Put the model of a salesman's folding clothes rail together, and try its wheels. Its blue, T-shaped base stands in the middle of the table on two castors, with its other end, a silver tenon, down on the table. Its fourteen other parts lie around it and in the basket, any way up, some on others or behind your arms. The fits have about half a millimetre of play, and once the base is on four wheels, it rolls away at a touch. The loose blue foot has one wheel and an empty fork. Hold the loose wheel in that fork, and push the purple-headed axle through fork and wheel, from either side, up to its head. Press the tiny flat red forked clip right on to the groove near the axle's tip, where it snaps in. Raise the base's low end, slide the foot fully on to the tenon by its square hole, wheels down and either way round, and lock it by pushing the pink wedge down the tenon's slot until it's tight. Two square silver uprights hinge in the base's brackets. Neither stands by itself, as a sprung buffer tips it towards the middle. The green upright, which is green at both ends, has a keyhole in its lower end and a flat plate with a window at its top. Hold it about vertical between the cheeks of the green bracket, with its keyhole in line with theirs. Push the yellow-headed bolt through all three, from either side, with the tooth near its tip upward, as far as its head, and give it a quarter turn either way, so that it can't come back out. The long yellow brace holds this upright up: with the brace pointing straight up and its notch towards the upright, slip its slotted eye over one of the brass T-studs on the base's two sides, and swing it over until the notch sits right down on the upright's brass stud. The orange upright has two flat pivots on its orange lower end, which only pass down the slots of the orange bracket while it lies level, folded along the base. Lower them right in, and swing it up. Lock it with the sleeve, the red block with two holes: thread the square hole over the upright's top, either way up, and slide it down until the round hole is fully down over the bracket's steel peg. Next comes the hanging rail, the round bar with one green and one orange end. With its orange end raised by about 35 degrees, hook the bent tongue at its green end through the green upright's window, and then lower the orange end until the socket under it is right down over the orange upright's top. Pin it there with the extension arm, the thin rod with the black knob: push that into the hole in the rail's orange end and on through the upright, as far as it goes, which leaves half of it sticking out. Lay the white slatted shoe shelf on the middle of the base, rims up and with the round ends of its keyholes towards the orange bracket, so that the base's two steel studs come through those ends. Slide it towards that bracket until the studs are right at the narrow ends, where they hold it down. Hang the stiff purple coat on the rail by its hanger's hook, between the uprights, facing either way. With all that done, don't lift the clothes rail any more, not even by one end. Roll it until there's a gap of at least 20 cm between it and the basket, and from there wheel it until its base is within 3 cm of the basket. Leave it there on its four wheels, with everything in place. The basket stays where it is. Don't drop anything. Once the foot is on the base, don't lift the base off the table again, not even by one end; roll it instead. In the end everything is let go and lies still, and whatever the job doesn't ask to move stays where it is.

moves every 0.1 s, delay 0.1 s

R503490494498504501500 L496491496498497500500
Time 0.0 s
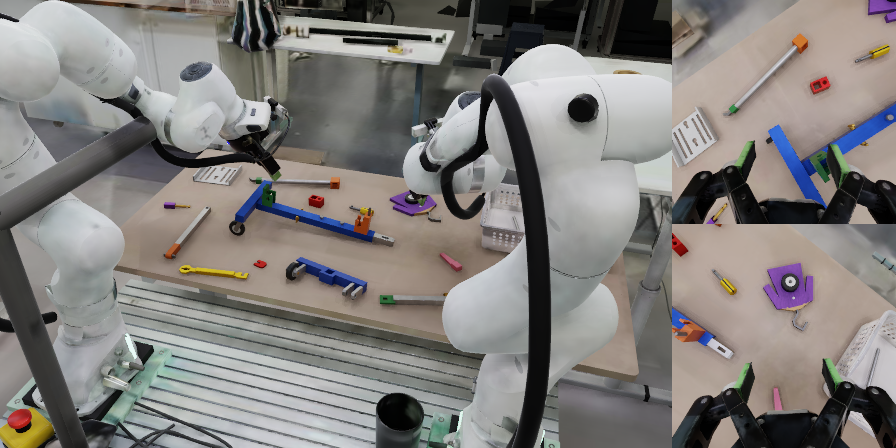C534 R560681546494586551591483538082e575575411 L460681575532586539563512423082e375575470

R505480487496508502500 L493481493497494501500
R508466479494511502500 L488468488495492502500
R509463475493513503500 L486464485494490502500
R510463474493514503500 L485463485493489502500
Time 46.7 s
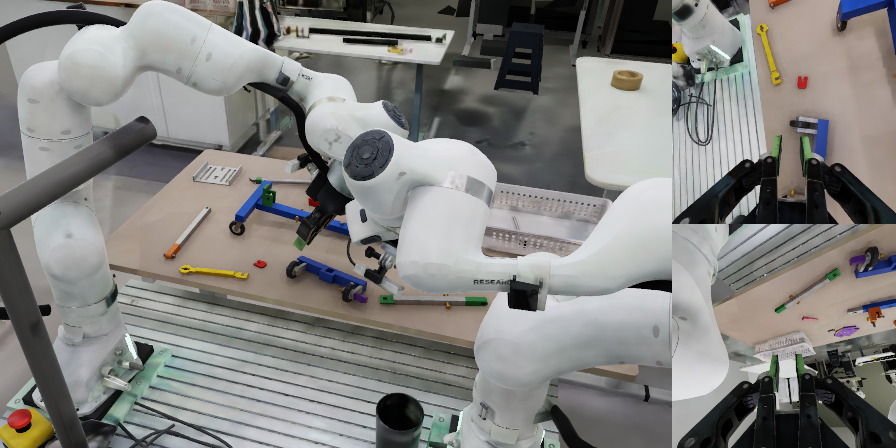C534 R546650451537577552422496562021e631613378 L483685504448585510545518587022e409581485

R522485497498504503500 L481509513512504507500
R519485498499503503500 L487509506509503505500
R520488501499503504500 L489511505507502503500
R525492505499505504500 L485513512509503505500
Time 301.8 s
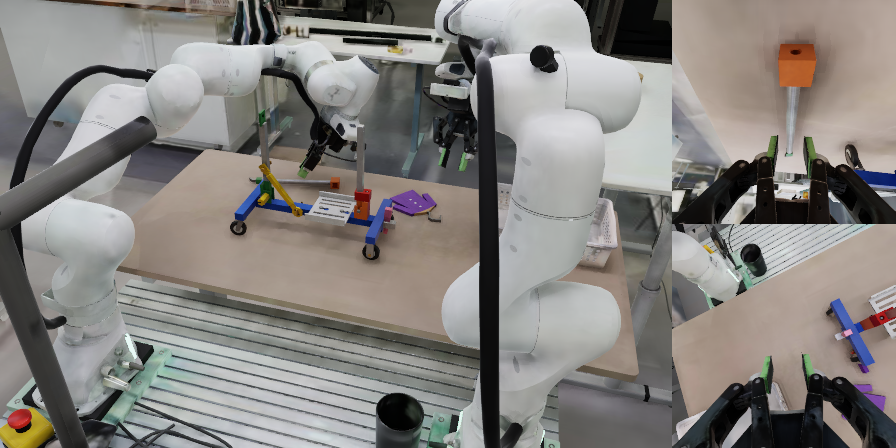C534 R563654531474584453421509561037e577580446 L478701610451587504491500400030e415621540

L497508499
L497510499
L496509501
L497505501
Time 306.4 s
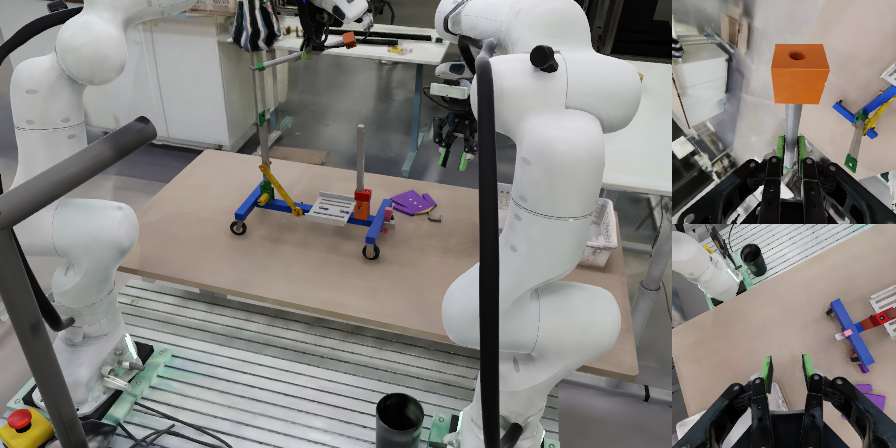C534 R563654531474584453421509561037e577580446 L485610585475582551515555418013e399580496

L505498479517496491490
L505499480516496491490
L505499481516496491490e497503449
L506499480516496491490
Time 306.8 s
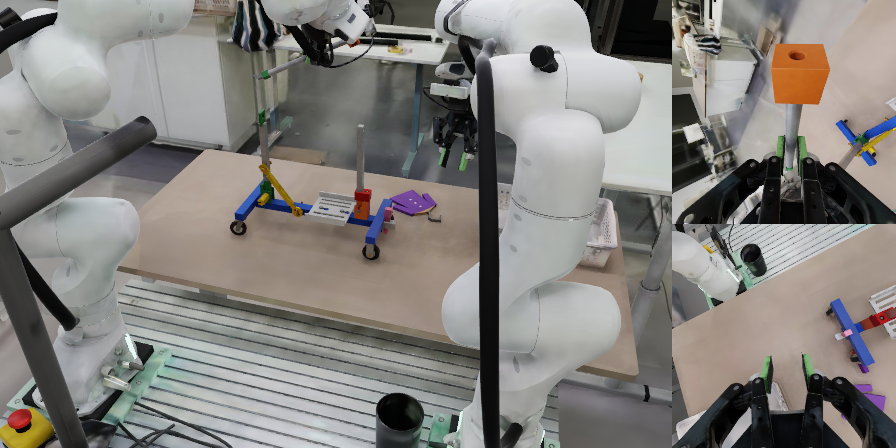C534 R563654531474584453421509561037e577580446 L487609577481570569528571435013e398577468

L506500479517496491490
L505501477517496491490
L506503475517496491490
L507506473517496491490
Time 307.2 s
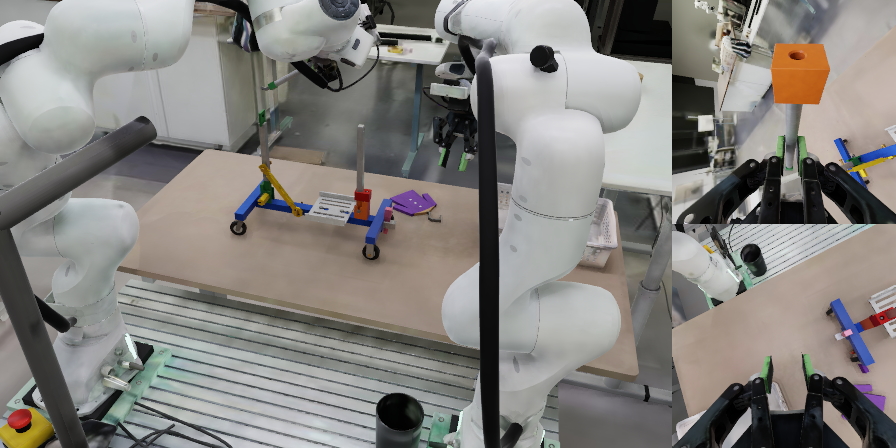C534 R563654531474584453421509561037e577580446 L490611568485554583542579456013e398581452

L508506473516496491490
L504503483510498495490
L503502487508498496490
L504501489508498494490
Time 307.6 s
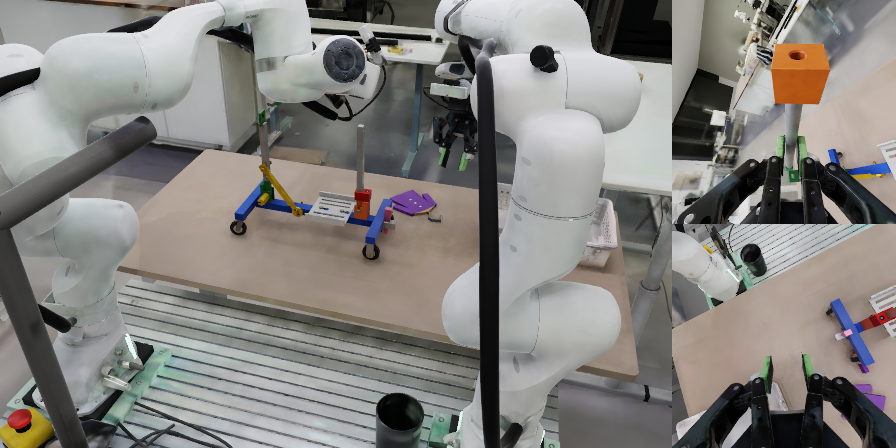C534 R563654531474584453421509561037e577580446 L493614558485539591551582473013e399587438

L505503484509498495490e507517476
L503501485507498497490e506516477
L499501495504499498490
L497503501
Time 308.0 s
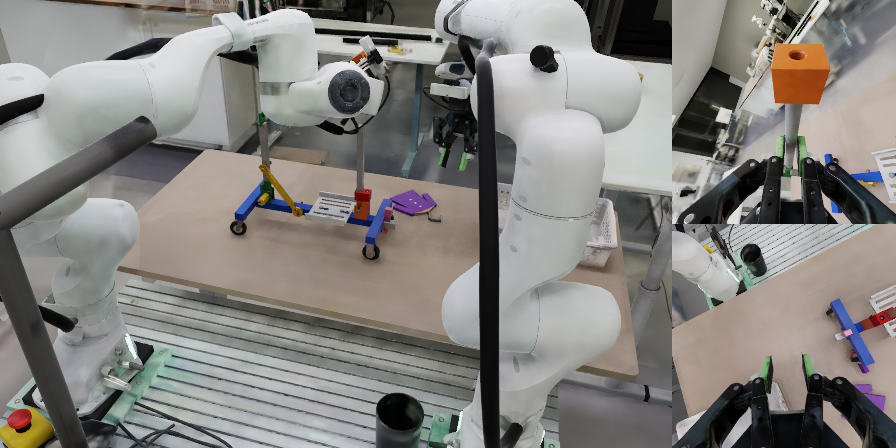C534 R563654531474584453421509561037e577580446 L494616553484531594556581483013e400591431

L495503501
L495501498502500499490
L495500497
L495502498
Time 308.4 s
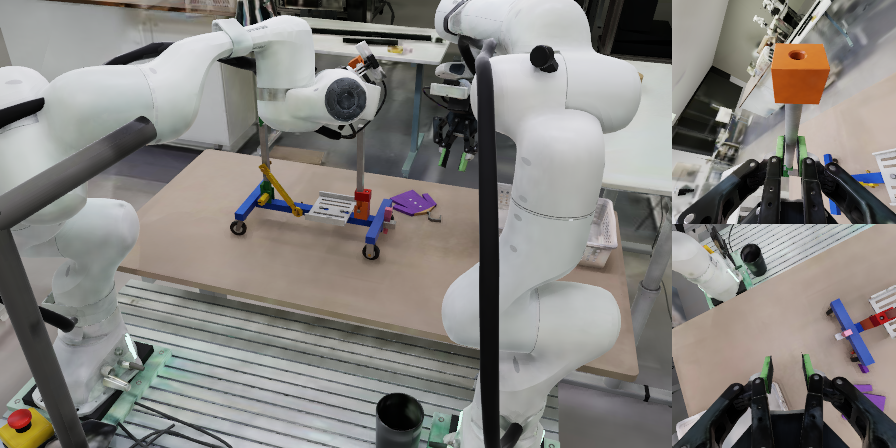C534 R563654531474584453421509561037e577580446 L492619553484530594556581484013e400592430

L497500499
L498497499
L500495498
L500495498
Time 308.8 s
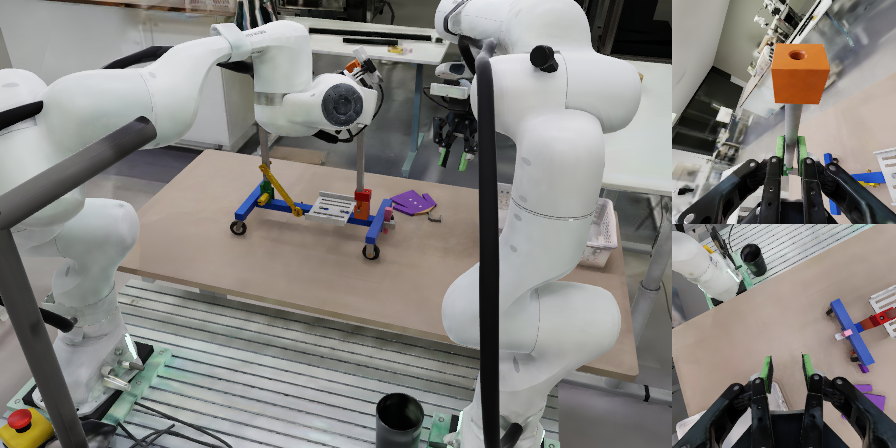C534 R563654531474584453421509561037e577580446 L491621553484530594556581484013e400593429

L500496498
L500496499
L500497499
hold
hold
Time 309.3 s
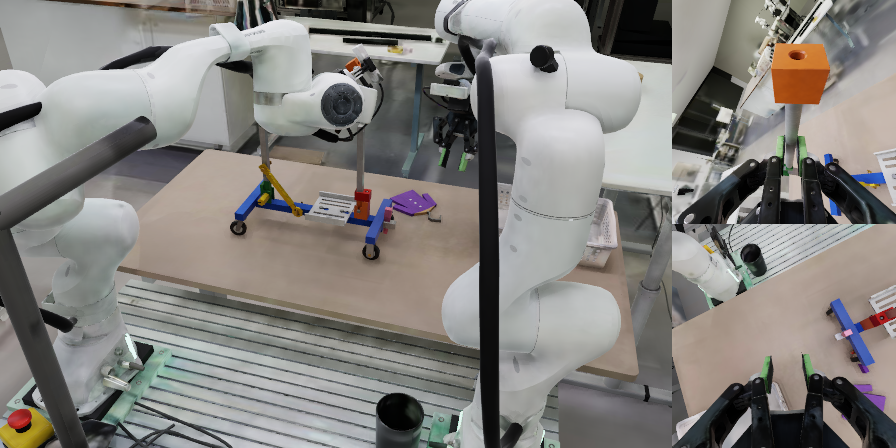C534 R563654531474584453421509561037e577580446 L491620553484529594557581484013e399593429

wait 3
L498500501
L496499501500500499490
L495499502
L495500501
L495500501
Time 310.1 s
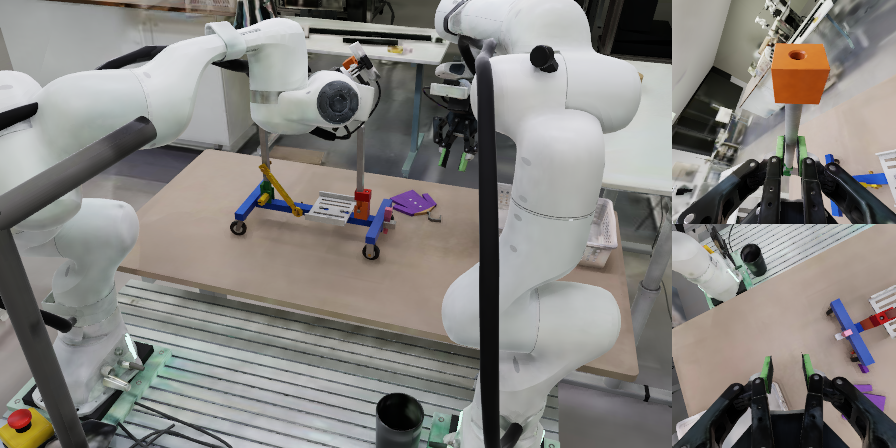C534 R563654531474584453421509561037e577580446 L490619554485529594558580484013e398593428

L495500501
L495499501
L495500502
L495499502
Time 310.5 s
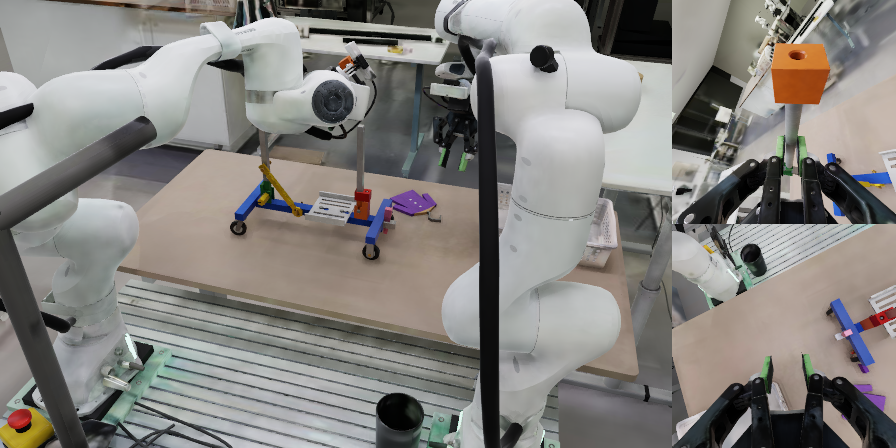C534 R563654531474584453421509561037e577580446 L488619554485529594558580484013e397593428

L496499502
L496499501
L495499501
L497499501
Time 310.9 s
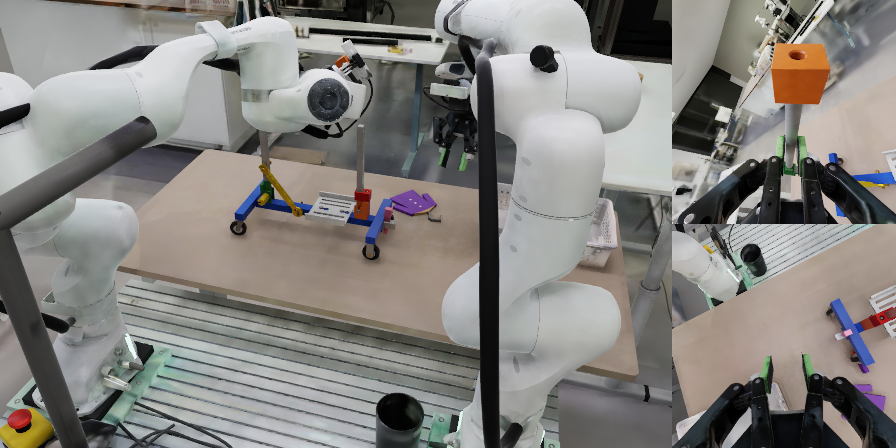C534 R563654531474584453421509561037e577580446 L486619555484530594558580484013e396593427

hold
hold
hold
L503504499502500504490
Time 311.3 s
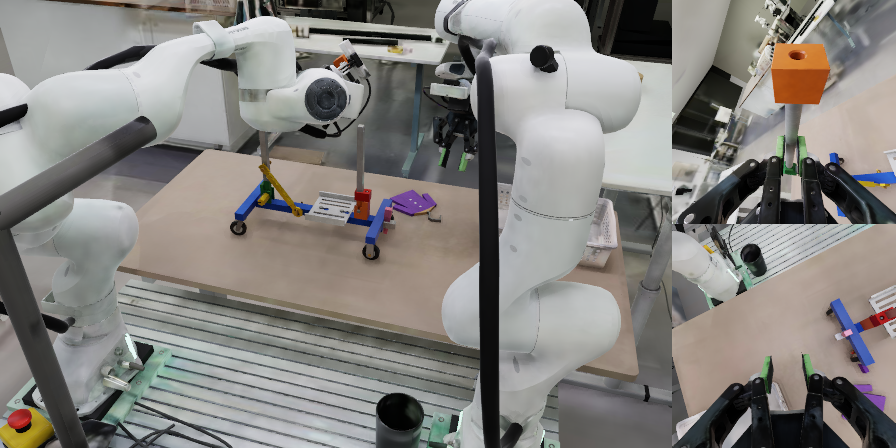C534 R563654531474584453421509561037e577580446 L485619555485530594558580484013e396593427

L505508499503500508490
L506510499503499510490
L505509500503499509490
L505509499503500509490
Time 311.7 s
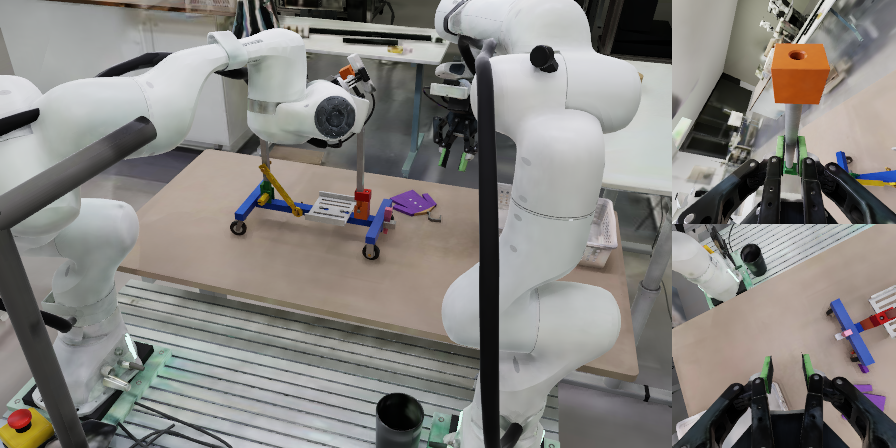C534 R563654531474584453421509561037e577580446 L487622554482524595548587487013e399594427

L504510499503500510490
L504510499503499509490
L504510500503499509490
L504510499503500510490
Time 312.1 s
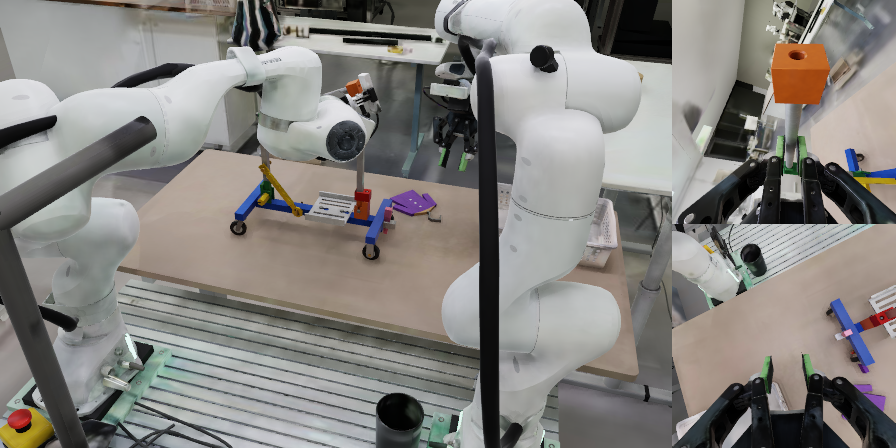C534 R563654531474584453421509561037e577580446 L489626554479518596535593491013e403596427

L503510499503500509490
L502509499503499508490
L501508500503499507490
L501506501502500506490
